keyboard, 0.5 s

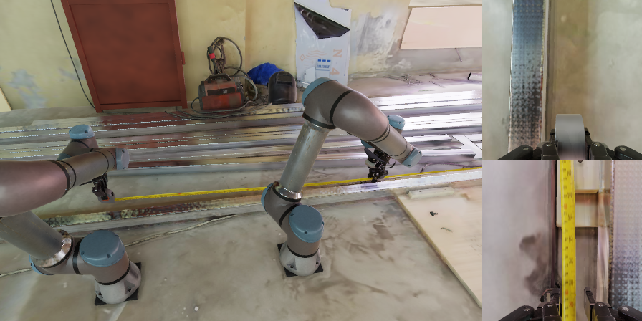R 621 942 1055, -4 100 0, 15 0 -99, 30. L -562 883 887, 0 100 0, -17 0 99, 28. Camera 1003, 0 62 78, 100 0 0

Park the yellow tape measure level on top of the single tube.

R> f4 w3 x1 L> x28
